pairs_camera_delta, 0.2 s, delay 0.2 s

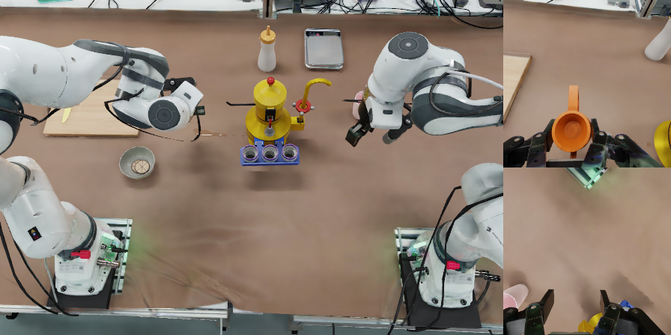R 299 -87 1047, 1 43 90, -74 61 -28, 62. L -207 -178 1213, -3 -18 98, 100 -10 1, 48. Camera 1158, -1 -44 -90

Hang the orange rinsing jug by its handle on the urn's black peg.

R: position x=+0 y=+0 z=+0 rotation rx=+0.0 ry=+0.0 rz=+0.1 grip=+1 | L: position x=+55 y=+1 z=-27 rotation rx=+15.9 ry=+0.1 rz=+2.8 grip=-40
